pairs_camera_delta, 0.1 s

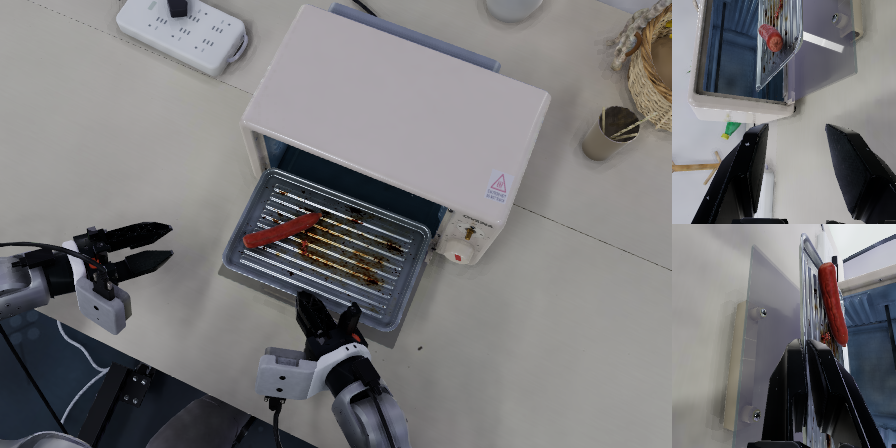R -38 87 739, -46 -64 61, 20 -75 -63, 4. L -201 22 757, 85 -27 46, -17 67 72, 40. Camera 822, 0 -32 -95

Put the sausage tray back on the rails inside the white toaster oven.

R: position x=+11 y=-36 z=+2 rotation rx=+2.4 ry=-0.5 rz=-0.3 grip=-4 | L: position x=+0 y=+0 z=+0 grip=-1
